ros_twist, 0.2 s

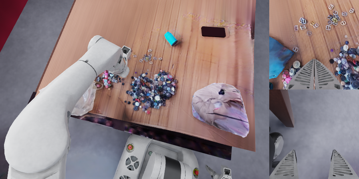R 210 -411 -295, 24 -25 -94, 16 -94 29, 119. L 569 446 23, 22 -2 -97, -15 -99 -1, 0. Base. Camera 310 317 772, 24 4 -97, 34 -94 5

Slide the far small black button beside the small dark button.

right_twist: {linear: {x: 0.000, y: 0.000, z: 0.000}, angular: {x: 0.00, y: 0.00, z: 0.00}}
right_gripper: {position: 0.119}
left_twist: {linear: {x: -0.023, y: 0.008, z: 0.065}, angular: {x: 0.01, y: 0.29, z: 0.00}}
left_gripper: {position: 0.000}
cmd_vel: {linear: {x: 0.000, y: 0.000}, angular: {z: 0.00}}
